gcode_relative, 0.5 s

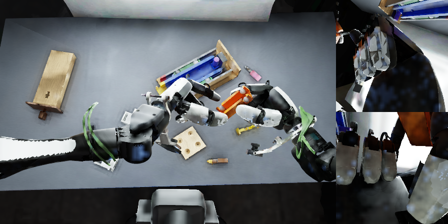R 373 -146 239, 31 75 58, -84 -7 54, 38, tips 38 104 70, 40 41 77, 25 72 4, 39 72 -9, 55 69 -26. L 361 -98 223, 12 -99 10, 85 5 -53, 63, tips 26 -113 72, 31 -28 75, 17 -69 6, 32 -69 -7, 46 -70 -20. Camera 155 8 867, 29 2 -96, 0 -100 -2

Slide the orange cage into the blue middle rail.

T1 G91 G1 X0.0 Y0.0 Z0.0 A0.0 B0.0 C0.0 S0.0
T2 G91 G1 X0.5 Y-13.5 Z-0.4 A-0.1 B0.3 C-0.1 S59.0
